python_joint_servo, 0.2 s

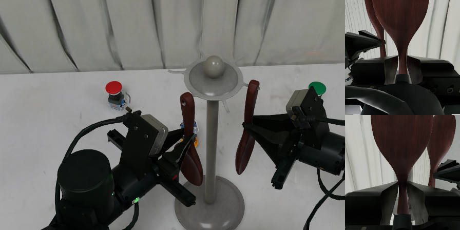R joints 7 99 51 42 -55 -4, 419 -57 310, 48 88 -6, -88 48 1, 14. L joints -18 83 38 41 24 3, 387 48 318, 74 -67 -6, 67 74 2, 14. Camera -17 22 856, 64 7 -77, 4 -100 -5
right.servo_j([0.128, 1.727, 0.895, 0.732, -0.958, -0.069])
right.gripper.move(0.014)
left.servo_j([-0.309, 1.457, 0.662, 0.721, 0.411, 0.060])
left.gripper.move(0.014)

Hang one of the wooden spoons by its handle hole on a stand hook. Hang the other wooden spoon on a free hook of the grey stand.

right.servo_j([0.128, 1.727, 0.895, 0.734, -0.957, -0.069])
right.gripper.move(0.010)
left.servo_j([-0.303, 1.464, 0.668, 0.722, 0.423, 0.060])
left.gripper.move(0.010)
